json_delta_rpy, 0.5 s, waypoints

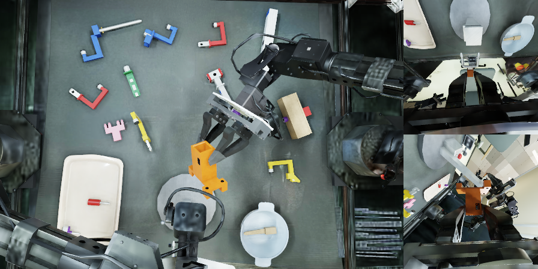R -7 -37 203, -81 56 -16, -47 -47 75, 36. L -226 9 209, -24 4 -97, -5 -100 -2, 15. Camera -3 -2 699, 7 -5 -100, 0 -100 5

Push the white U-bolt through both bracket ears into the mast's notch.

{"right": {"position": {"x": 2.0, "y": 21.5, "z": -1.9}, "rotation": {"roll": -14.1, "pitch": 16.1, "yaw": -12.7}, "grip": 0.00}, "left": {"position": {"x": 2.9, "y": -2.0, "z": 6.0}, "rotation": {"roll": -0.9, "pitch": 0.0, "yaw": 0.7}, "grip": 0.00}}
